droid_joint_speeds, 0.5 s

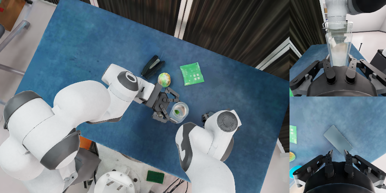R joints -15 8 18 -146 -5 153 -4, 455 -217 93, -1 0 -100, -55 -84 0, 40. L joints -18 13 2 -140 -100 117 107, 441 -70 176, 8 -94 -34, -100 -8 -2, 59. Camera 218 -64 1473, 16 11 -98, 53 -85 -1

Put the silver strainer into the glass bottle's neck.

[0.26, 0.02, 0.05, 0.00, -0.04, 0.01, 0.72, 0.53, 0.18, -0.10, 0.16, -0.01, 0.33, -0.19, -0.10, 0.77]
